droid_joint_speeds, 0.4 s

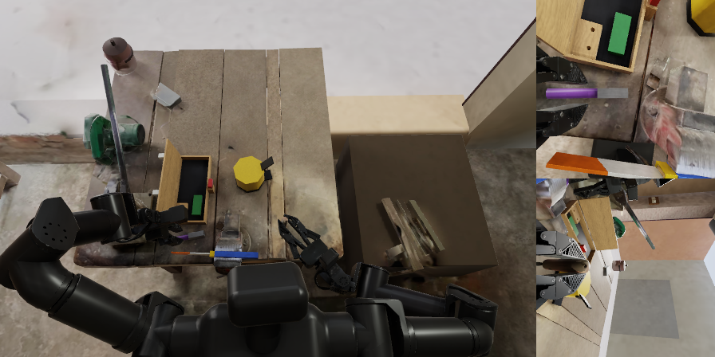R joints -1 -77 56 -143 -31 -18 -30, 328 -62 234, 77 63 -5, 63 -77 0, 19. L joints 23 142 -14 -128 67 3 -19, 321 299 100, 5 -26 -97, -98 -19 0, 29. Camera 17 -13 1265, 41 0 -91, -1 -100 0

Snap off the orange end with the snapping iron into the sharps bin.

[0.09, 0.03, 0.05, 0.05, 0.30, -0.02, -0.21, 1.00, 0.00, 0.00, 0.00, 0.00, 0.00, 0.00, 0.00, 0.71]
